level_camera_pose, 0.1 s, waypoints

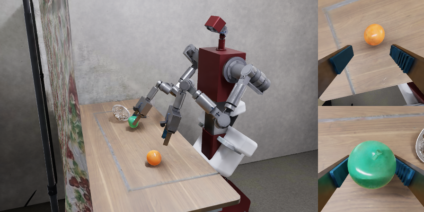R -170 779 1844, -57 81 -17, -29 0 96, 70. L 31 694 1401, -31 95 -3, -9 1 100, 73. Camera 844, 0 34 94, 100 0 0
R458695711443581483471500596070 L508674600469595497491501600073

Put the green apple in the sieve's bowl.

R456690715445582486477501597066 L508674600469595497492501600074
